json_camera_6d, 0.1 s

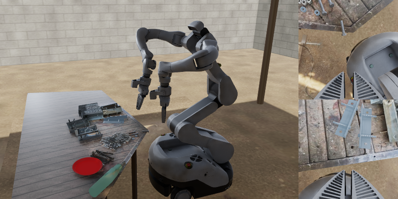R -82 60 2063, -24 94 25, -33 -32 89, 12. L 97 138 1850, 0 94 34, 19 -34 92, 18. Base. Camera 854, 0 -94 -34
{"right": {"position": [-0.082, 0.060, 2.063], "rotation": [-0.912, -0.132, -0.388, -0.331, -0.320, 0.887], "gripper": 0.012}, "left": {"position": [0.097, 0.138, 1.850], "rotation": [-0.982, -0.064, 0.177, 0.188, -0.338, 0.922], "gripper": 0.018}, "base": [0.000, 0.000, 0.000]}

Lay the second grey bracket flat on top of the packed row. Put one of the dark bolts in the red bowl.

{"right": {"position": [-0.082, 0.060, 2.063], "rotation": [-0.912, -0.132, -0.388, -0.331, -0.320, 0.888], "gripper": 0.012}, "left": {"position": [0.097, 0.138, 1.850], "rotation": [-0.982, -0.064, 0.177, 0.188, -0.338, 0.922], "gripper": 0.018}, "base": [0.009, -0.003, 0.000]}
